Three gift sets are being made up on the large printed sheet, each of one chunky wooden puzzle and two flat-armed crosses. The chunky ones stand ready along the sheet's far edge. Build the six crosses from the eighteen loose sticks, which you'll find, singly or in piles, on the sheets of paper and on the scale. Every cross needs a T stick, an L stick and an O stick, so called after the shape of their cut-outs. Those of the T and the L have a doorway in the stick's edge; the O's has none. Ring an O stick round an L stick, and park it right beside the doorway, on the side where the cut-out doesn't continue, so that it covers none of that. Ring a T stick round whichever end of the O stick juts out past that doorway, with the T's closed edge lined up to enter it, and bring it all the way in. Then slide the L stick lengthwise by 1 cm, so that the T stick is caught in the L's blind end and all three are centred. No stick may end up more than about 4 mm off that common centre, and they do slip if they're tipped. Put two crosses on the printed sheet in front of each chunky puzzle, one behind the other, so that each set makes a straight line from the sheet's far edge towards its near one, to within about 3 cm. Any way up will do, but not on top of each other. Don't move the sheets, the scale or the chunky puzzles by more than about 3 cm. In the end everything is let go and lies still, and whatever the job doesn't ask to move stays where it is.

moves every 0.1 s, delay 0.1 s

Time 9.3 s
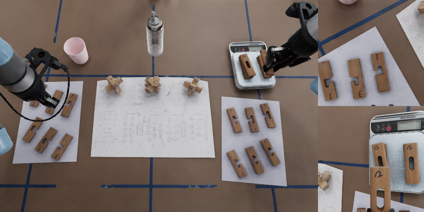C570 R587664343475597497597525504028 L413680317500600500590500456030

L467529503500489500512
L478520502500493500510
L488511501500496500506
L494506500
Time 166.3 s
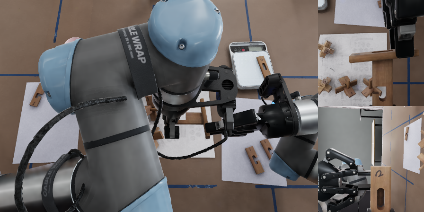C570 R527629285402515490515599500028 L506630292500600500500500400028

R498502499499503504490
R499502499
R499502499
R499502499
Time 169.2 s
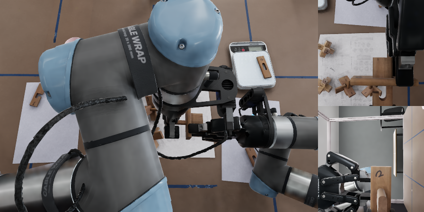C570 R517630285400494500494600498028 L506630292500600500500500400028

hold
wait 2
R500499500500500500518
R500499500501500500518
R502499500501500500518
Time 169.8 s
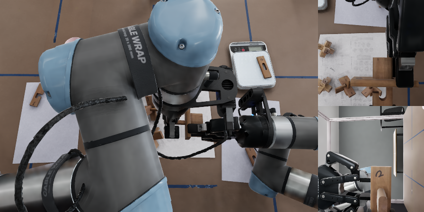C570 R517630285400494500494600498028 L506630292500600500500500400028

R504499500501500500518
R516499501500501500516
R528500501
R543501503492501494500
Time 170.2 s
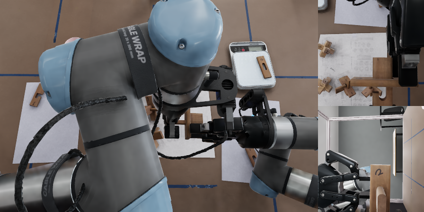C570 R518631285400494500494600498046 L506630292500600500500500400028

R555503504484501487500
R560506506468504474500 L500500500500502500490
R562509508454507462500 L500500501500504500490
R561514509443515455500 L500500504500514499490
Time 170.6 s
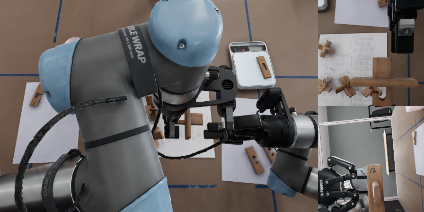C570 R529632285400505500505599486046 L506630292500600500499500400028

R562517509436521450500 L501500507499524499490
R562523509435531450500 L502501510499535499490
R563527509436537450500 L503501512498544499490
R563533509440545452500 L504501513498550499490
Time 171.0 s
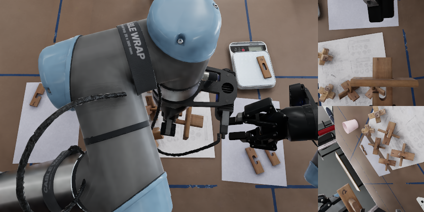C570 R543637288411545502535571438046 L507630293500600499482500402028

R563538509444551454500 L506500514498553498490
R563544508449556456500 L509500513498555498490
R564549508454560458500 L510500513499556498490
R565557508460566460500 L512500512499557498490
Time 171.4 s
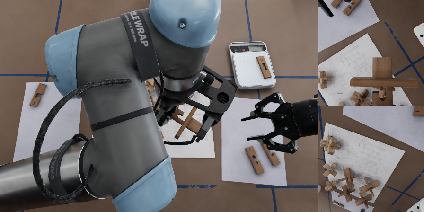C570 R556645290433575502525524406046 L508630296501600498447498415028

R567564509465571461500 L513500511499559498490
R566571509471573464500 L514499509499559498490
R565576509477574466500 L515499507499558498490
R562580509483573469500 L514499505499551498490
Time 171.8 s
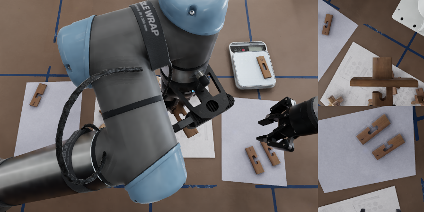C570 R573662292467594501465489407046 L511630299501600496411499455028

R560583509487572471500 L513499503500545498490
R550572508492560477500 L510499502500532499490
R541561507495549482500 L507499501500521499490
R528541505498533488500 L504499500500512500490
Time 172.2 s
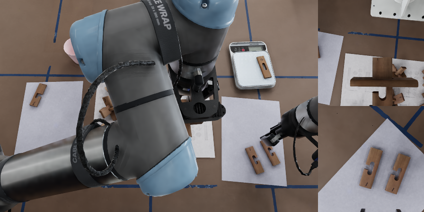C570 R587681294492600500417493444046 L514630300501600495400500492028

R517525504500520493500 L502500500500506500490
R509513503500511496500
R504506502501505498500
R502503502
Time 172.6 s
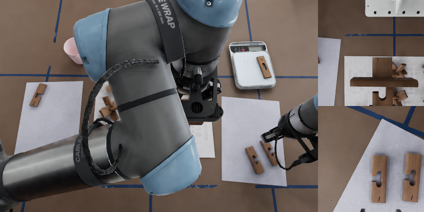C570 R592688294499600499407499463046 L514630301500600495400500500028

R501501502
hold
hold
hold
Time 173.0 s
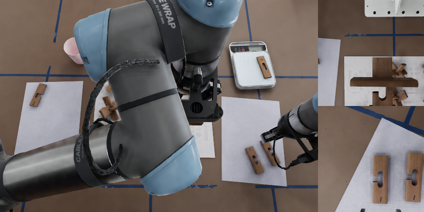C570 R593689295500600500406500465046 L514630300500600495400500500028

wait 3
R501504497
R501508494
R503521489
R505533484
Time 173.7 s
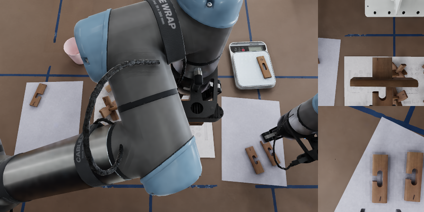C570 R592690294500600501407500464046 L515630300500600495400500500028

R505536486
R505535488
R504528492
R503520495
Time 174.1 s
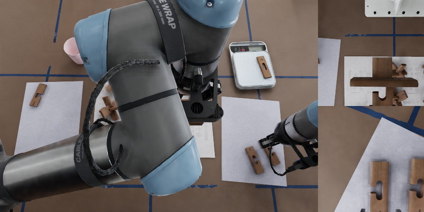C570 R593697291500600500407500464046 L515630300500600495400500500028

R502513497
R501508498
R500504499500501500460
R500502500500501500460
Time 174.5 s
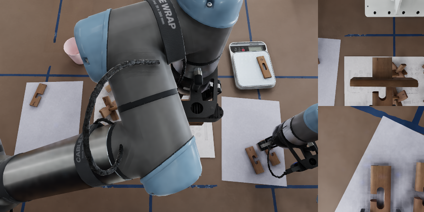C570 R594701291500600500407500464046 L515630300500600495400500500028

R500501500500501500460
hold
R500500500500500500467
R500500500500500500472
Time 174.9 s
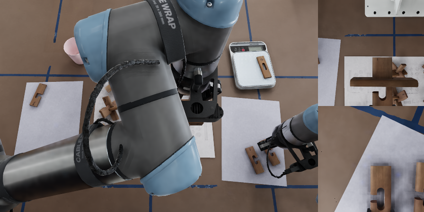C570 R594702290500600500406500465028 L515630300500600495400500500028

R500499500500500500472
R500494500500500500472
R500488500
R498474500499493501490
R495461500499486502490
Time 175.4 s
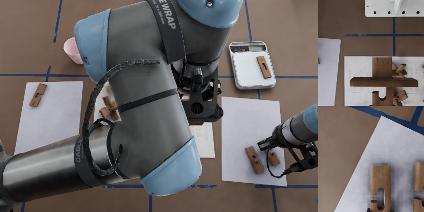C570 R593701290500600500406500465028 L515630300500600495400500500028

R487448501499466506490
R480439501500449509490
R474436502501435512490
R471435502503427514490
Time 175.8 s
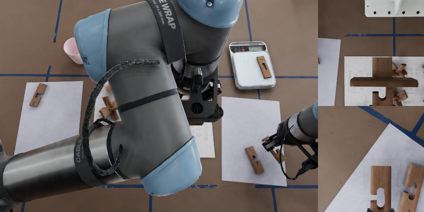C570 R591690291496600499417496444028 L515630300500600495400500500028

R469437502505423516490
R468439501507422518490
R467441502510422520490
R467443501512422522490
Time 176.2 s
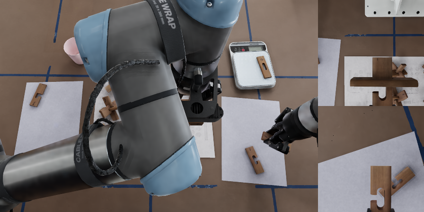C570 R583675291485599496467491406028 L515630300500600495400500500028

R466446502515422524490
R466448502517423525490
R466451502521424527490
R466453502524426529490
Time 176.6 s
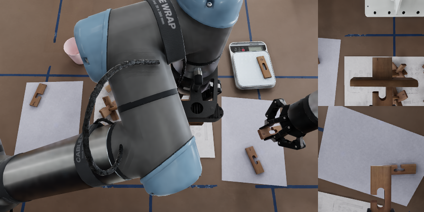C570 R575662291470595491532502405028 L515630300500600495400500500028

R466456502528426531490
R466458502532426534490
R466461501535428536490
R467463501538431537490
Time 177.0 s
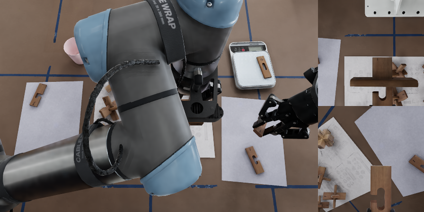C570 R566652292453587487576533445028 L515630300500600495400500500028

R468467501541435538490
R468469501544438540490
R469472501547442542490
R469475501549445543490
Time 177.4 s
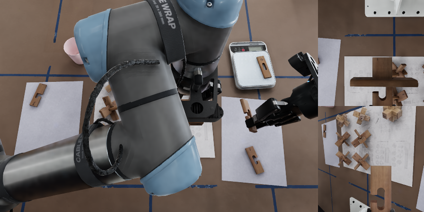C570 R558643292435574482574567506028 L515630300500600495400500500028

R469478501552449545490
R470480500555453546490
R470483500558458548490
R469486499559462550490
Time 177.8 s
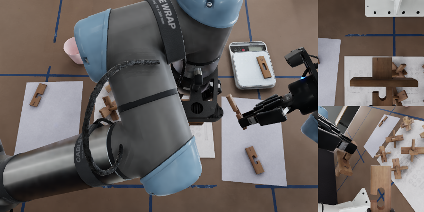C570 R550638293420555477531572562028 L515630300500600495400500500028

R467488499560468551490
R465490498560473551490
R462494495548481542490
R460498493536487532490
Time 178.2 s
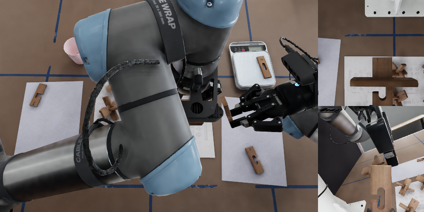C570 R542635293409531473485535592028 L515630300500600495400500500028

R464501492522493520490
R469502492513496512490
R479502494507498506490
R487501496503499503490
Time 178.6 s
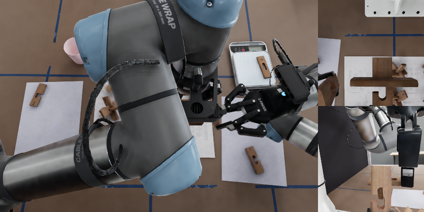C570 R533635291406518471472508596028 L515630300500600495400500500028

R493501498
R496500499
R498500500
hold
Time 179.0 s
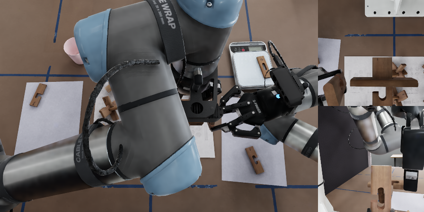C570 R531635290406517471472506596028 L515630300500600495400500500028

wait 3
R499501500501500500490
R497501500
R495502500503500501490
R493503500503500501490
R493503500503500501490
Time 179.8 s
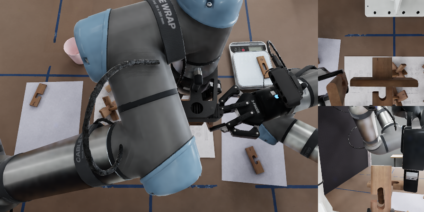C570 R530635290406517471472505596028 L515630300500600495400500500028

R493503500503500501490
R495503499
R496503499
R498503498
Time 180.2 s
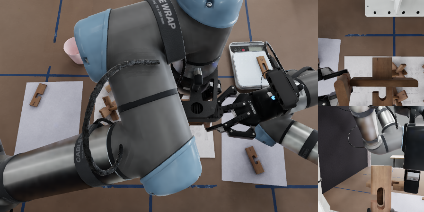C570 R528636290406517472472502596028 L515630300500600495400500500028

R498503498
R499502497501501501490
R499502498501502502490
R499502498501505503490
